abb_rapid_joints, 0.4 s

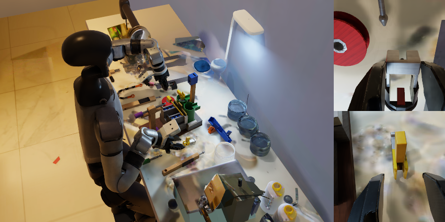R joints -3 -25 28 -40 56 44 -61, 251 -100 25, 80 1 -59, 0 -100 0, 33. L joints -60 65 -44 13 39 -70 -64, 289 192 46, 21 -3 -98, 4 100 -2, 28. Camera -43 -771 1028, 22 63 -75, 94 -33 0
T_ROB_R: MoveAbsJ [-3.2,-24.6,27.9,-39.6,56.0,43.9,-61.4], vmax, fine, tool0;
T_ROB_R: g_MoveTo 33.3;
T_ROB_L: MoveAbsJ [-59.9,65.4,-44.4,13.1,39.4,-69.9,-64.3], vmax, fine, tool0;
T_ROB_L: g_MoveTo 27.8;

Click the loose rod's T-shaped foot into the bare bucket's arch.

T_ROB_R: MoveAbsJ [-3.7,-24.5,28.7,-39.9,55.8,43.8,-61.3], vmax, fine, tool0;
T_ROB_L: g_MoveTo 0.0;
